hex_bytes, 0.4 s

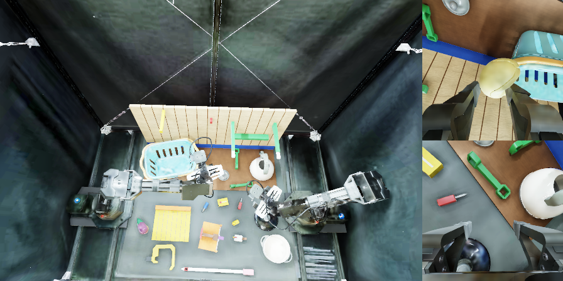R 261 1150 265, -21 86 47, 61 -25 75, 64. L -7 1037 365, -8 76 64, -95 14 -28, 31. Camera 1228, 2 90 44, 100 -2 0

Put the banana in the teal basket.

8008008008008008000006FFA0F7F875283472CFFF
